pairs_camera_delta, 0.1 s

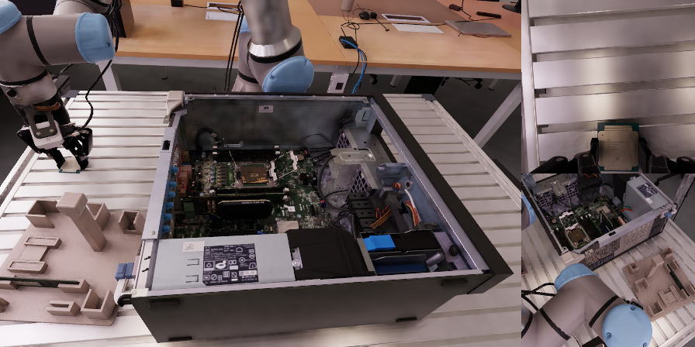R -429 -26 657, -7 69 72, 100 4 6, 44. Camera 474, 7 -69 -72

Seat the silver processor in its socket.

position x=+20 y=-18 z=-20 rotation rx=-0.2 ry=+2.5 rz=+2.6 grip=-18
